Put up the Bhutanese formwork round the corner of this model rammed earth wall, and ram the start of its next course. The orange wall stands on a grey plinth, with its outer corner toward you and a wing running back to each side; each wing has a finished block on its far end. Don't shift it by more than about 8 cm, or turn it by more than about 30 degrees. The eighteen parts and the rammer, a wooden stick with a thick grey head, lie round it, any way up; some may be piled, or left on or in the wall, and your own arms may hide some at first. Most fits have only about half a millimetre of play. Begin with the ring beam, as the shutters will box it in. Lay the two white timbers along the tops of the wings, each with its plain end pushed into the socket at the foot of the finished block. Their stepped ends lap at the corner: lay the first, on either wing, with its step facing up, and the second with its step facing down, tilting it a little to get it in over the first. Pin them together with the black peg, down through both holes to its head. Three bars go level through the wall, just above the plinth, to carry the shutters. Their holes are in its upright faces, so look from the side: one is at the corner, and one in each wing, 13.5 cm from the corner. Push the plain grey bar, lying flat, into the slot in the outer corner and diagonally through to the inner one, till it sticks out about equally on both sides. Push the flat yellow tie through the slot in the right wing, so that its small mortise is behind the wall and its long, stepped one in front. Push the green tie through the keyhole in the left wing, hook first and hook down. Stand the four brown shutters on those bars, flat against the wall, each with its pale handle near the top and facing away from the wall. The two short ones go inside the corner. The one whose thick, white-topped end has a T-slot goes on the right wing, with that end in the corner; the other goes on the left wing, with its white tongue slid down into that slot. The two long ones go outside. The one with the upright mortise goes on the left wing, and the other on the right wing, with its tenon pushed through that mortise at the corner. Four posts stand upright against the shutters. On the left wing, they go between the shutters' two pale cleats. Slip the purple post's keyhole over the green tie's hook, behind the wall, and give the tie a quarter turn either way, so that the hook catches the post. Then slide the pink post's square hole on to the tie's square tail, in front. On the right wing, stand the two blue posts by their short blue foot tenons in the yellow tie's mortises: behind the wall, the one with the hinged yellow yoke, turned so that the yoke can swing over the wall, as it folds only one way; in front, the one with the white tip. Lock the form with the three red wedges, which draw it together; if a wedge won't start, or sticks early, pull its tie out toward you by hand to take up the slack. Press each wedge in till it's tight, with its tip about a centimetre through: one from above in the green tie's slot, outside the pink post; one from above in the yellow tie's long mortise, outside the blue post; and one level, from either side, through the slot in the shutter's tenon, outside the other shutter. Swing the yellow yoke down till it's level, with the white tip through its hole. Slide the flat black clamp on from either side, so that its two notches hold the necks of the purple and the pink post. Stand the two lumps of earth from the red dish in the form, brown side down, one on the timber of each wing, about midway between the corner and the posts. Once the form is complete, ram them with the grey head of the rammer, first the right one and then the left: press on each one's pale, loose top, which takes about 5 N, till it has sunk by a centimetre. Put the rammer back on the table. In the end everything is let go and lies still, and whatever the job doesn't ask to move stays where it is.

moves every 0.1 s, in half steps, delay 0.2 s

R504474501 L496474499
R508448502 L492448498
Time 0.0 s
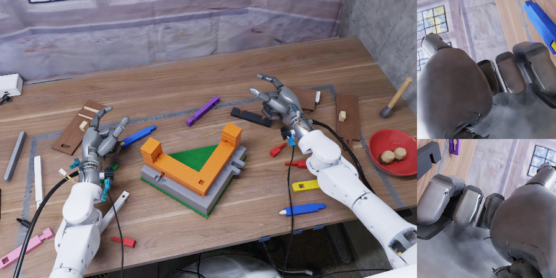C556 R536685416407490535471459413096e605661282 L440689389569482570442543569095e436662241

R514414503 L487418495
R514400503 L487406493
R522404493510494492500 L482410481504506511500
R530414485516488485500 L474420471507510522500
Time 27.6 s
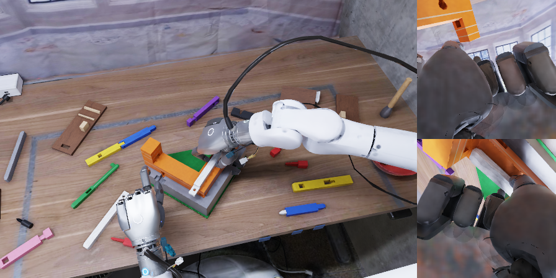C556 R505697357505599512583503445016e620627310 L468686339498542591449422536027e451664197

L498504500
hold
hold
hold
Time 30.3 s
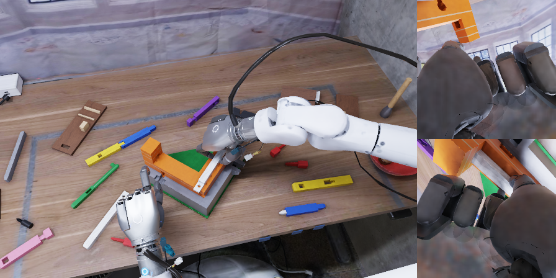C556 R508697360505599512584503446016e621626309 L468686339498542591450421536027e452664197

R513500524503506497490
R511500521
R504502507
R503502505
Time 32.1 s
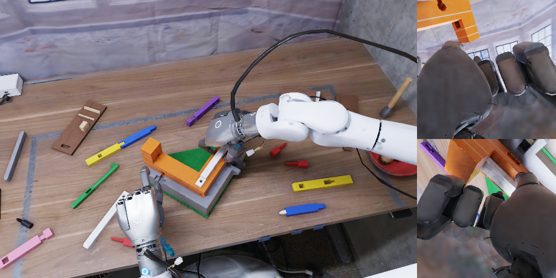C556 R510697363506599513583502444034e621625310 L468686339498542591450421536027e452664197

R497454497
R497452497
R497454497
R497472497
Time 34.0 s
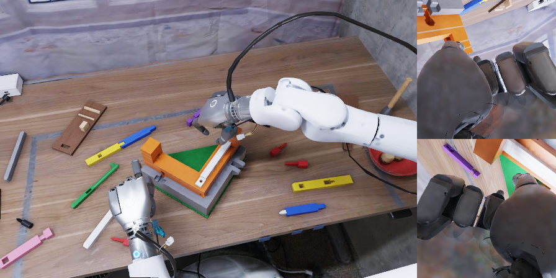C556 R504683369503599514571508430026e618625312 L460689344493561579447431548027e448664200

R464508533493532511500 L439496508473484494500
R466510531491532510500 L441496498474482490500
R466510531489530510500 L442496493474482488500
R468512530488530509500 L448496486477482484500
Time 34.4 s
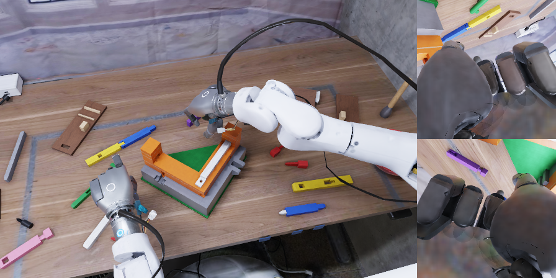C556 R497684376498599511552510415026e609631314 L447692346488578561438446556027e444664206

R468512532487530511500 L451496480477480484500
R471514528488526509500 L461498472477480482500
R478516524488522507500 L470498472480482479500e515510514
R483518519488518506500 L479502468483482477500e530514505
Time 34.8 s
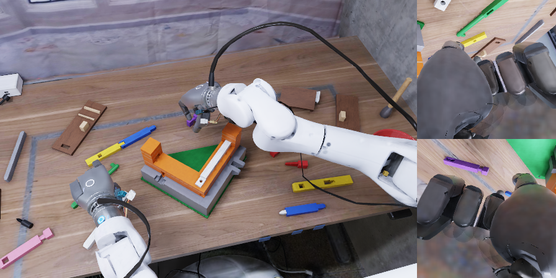C556 R490686381492600503533505406026e598635315 L437694341490590543425465556027e440664211

R486520515490514506500 L486508464484480474500
R492514508495508503500 L495508476490488483500
R499508504 L499504487494492488500e531510499
L504510482493492486500e540514495
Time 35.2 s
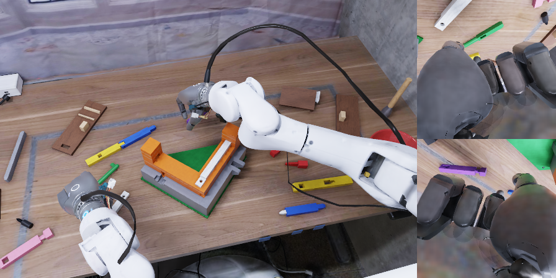C556 R487689385488599497522500402026e591637315 L434696334500596530415485550027e444666214

L507516479492492484500
L505516489496494489500
L501512496499496496500e528506494
L503516495499498496500e531508491
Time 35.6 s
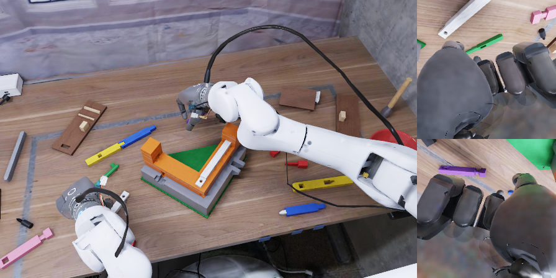C556 R487689385488599497521499402026e590638315 L434698331507597525411494546027e449667214

L504520493
L502520492497498497500
L501516494497498497500
L502508499
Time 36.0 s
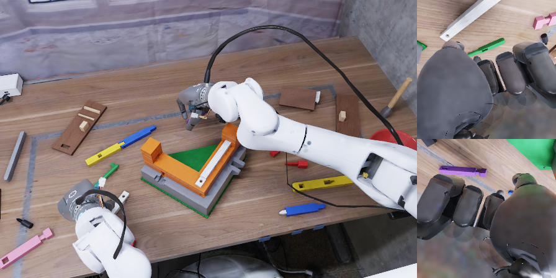C556 R487689385488599497521499402026e590638315 L434701331509596525411497545026e452668213

Le513502499
Le513502499
hold
L500504498
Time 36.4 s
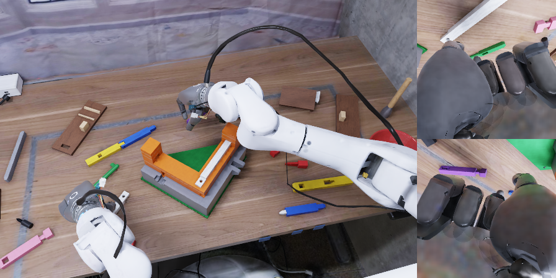C556 R487689385488599497521499402026e590638315 L435702331510597524410498544026e454669213

hold
hold
hold
hold
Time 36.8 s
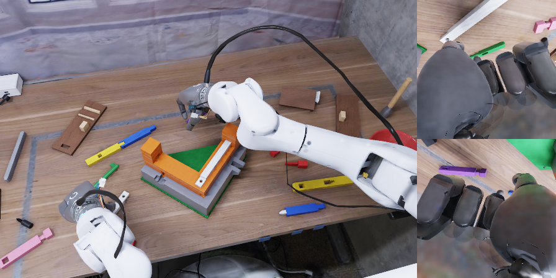C556 R487689385488599497521499402026e590638315 L435702331510597524410498544026e455669213

hold
L503526503
L505552505
L509570504
L507570504
L507556504
L505544503
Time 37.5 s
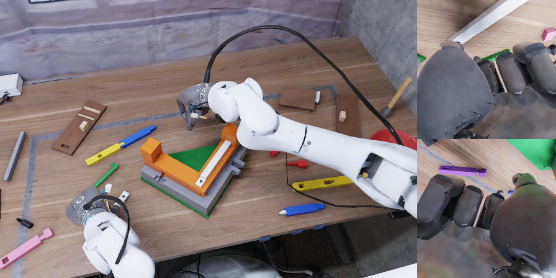C556 R487689385488599497521499402026e590638315 L436712332510596525410498544026e457669212

L505536503
L503534503
L501520502498500500493
L499508504498500500493
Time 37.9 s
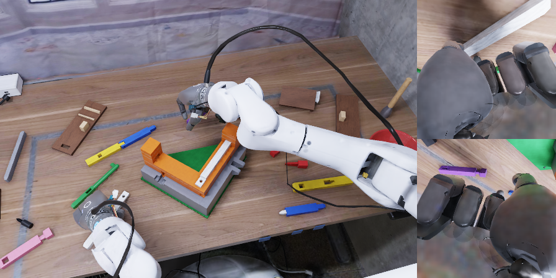C556 R487689385488599497521499402026e590638315 L437721333510596524410498544026e460670212

L499502504500500500480
L501500502500500500483
L502476500500500500488
L502454500500500500488
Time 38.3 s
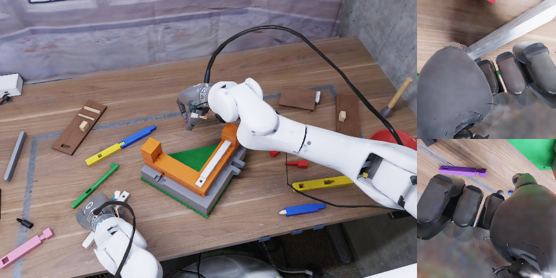C556 R487689385488599497521499402026e590638315 L437722333510597524410499544015e460670212

L499438506502500500488
L498436508
L498458508
L500480508
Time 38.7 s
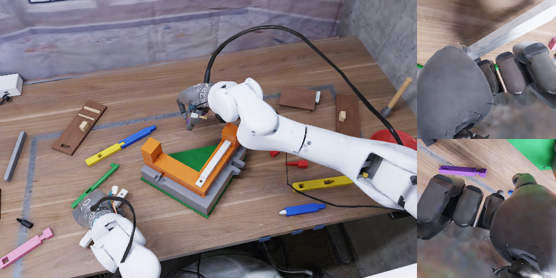C556 R487689385488599497521499402026e590638315 L437715332510597522410499544015e458670213

L499494504
L499496504
L499494504
L499494504
L500496502
hold
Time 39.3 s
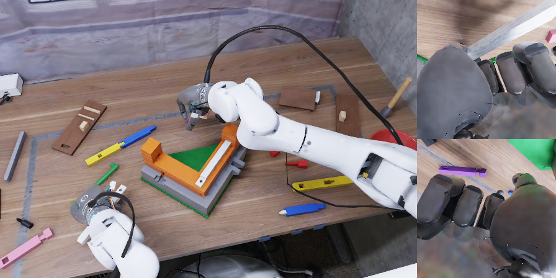C556 R487689385488599497521499402026e590638315 L437712333510597523410499544015e457670214

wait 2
L512488501498510500490
L522478503498518500490
L532472503496528499490
L539474501494532499490
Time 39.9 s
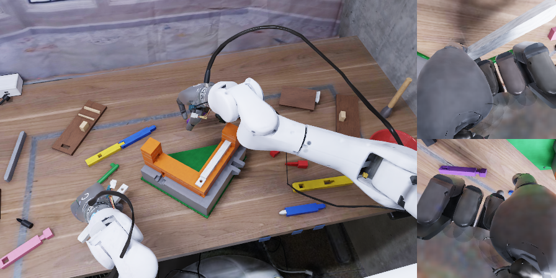C556 R487689385488599497521499402026e590638315 L439710334512597522412500548015e455669214

L540472503494534501490
L542474504494536499490
L542472506496538499490
L539472507498538501490
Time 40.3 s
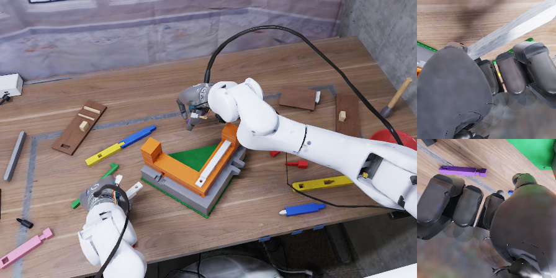C556 R487689385488599497521499402026e590638315 L449705334518597514426504567015e448667213

L541474508496538499490
L541474508496538499490
L538472511500538500490
L540474512500536498490e451476525
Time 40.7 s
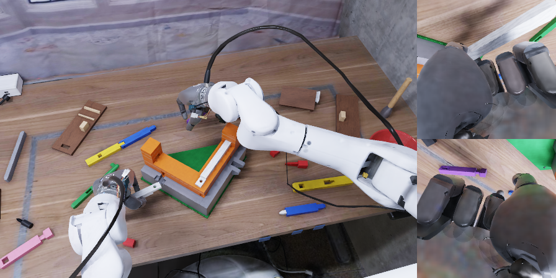C556 R487689385488599497521499402026e590638315 L459701335523597505447508585015e439664214

L540476512500536498490e450474529
L540476513500538500490
L540480513500538498490
L540480515503536497490
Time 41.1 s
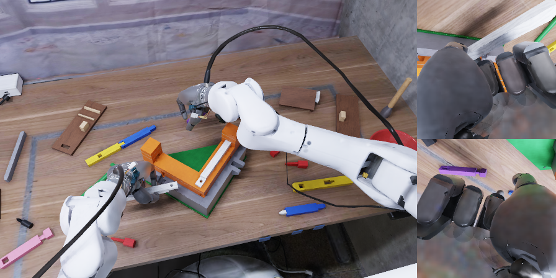C556 R487689385488599497521499402026e590638315 L470696336527596497473510596015e431660219

L539482517505536497490
L543484516503536495490e471478545
L543486516503536495490e474478549
L539488519507536496490
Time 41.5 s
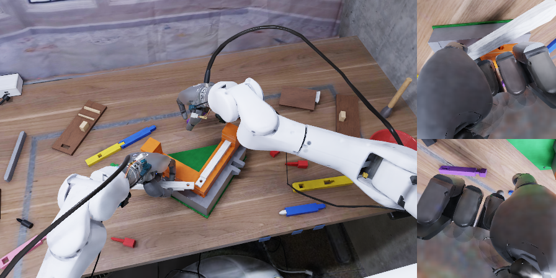C556 R487689385488599497521499402026e590638315 L481693338529595491500510600015e426657226

L541490520508536494490
L537496519506532493490
L523496516505520495490
L519500517505518495490
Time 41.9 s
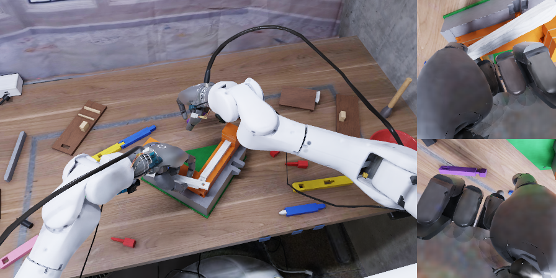C556 R487689385488599497521499402026e590638315 L490691340530594486527505596015e423654235

L522504513505520495490
L519506515505516497490
L510500511503508497490
L503504507500504498490
